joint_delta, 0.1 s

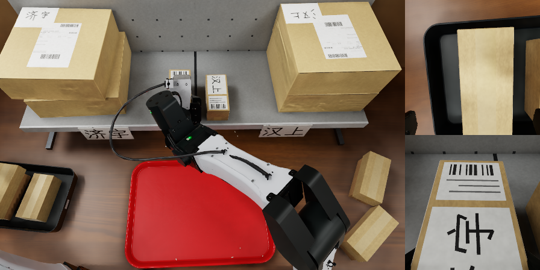R joints 43 115 84 -2 36 21, 464 58 198, 89 5 -46, 4 -100 -3, 60. L joints 60 112 94 -63 13 67, 240 578 138, 27 0 -96, -14 -99 -4, 93. Camera 51 0 784, 46 -1 -89, 1 -100 1

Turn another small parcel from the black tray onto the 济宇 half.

R500505469507500501460 L459546433597494442501
